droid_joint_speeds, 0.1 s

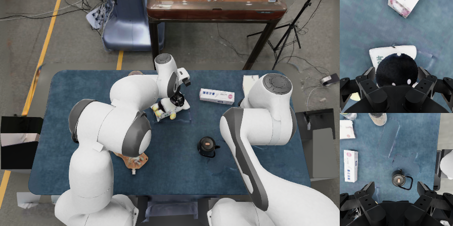R joints 1 -42 0 -154 -1 113 46, 329 -250 322, 1 -1 -100, -100 -1 -1, 85. L joints -19 32 -3 -112 -17 142 8, 560 -9 63, -8 -20 -98, -87 -46 17, 85. Camera 51 4 1112, 38 2 -93, 3 -100 -1

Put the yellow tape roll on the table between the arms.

[0.00, 0.00, 0.00, 0.00, 0.00, 0.00, 0.00, 0.00, 0.02, -0.40, 0.05, -0.01, 0.07, -0.41, -0.06, 0.01]
